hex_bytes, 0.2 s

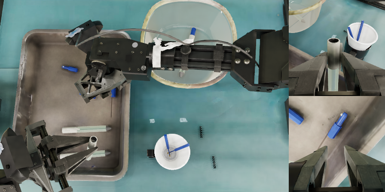R -76 755 224, 1 100 -3, 85 0 53, 21. L -109 635 69, 85 33 40, 46 -11 -88, 17. Camera 812, 0 97 26, 100 0 0

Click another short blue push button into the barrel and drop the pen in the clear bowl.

80080082C7EC807781AD1800800800800800800FFF
